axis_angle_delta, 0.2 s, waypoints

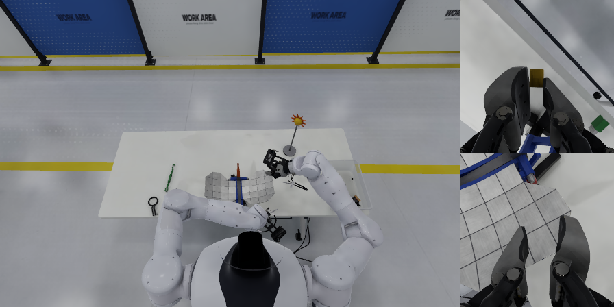R 501 -118 282, 26 65 -71, 92 -40 -3, 28. L 318 -105 105, 26 -29 -92, -62 69 -39, 11. Camera -94 26 1335, 55 3 -84, 2 -100 -3

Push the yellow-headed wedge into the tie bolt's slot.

right position: 0.7 2.9 0.9; rotation: -0.03 -0.08 1.00 7.3; gripper: 2.9
left position: -0.6 1.0 1.2; rotation: -0.40 0.47 0.79 7.5; gripper: 0.0
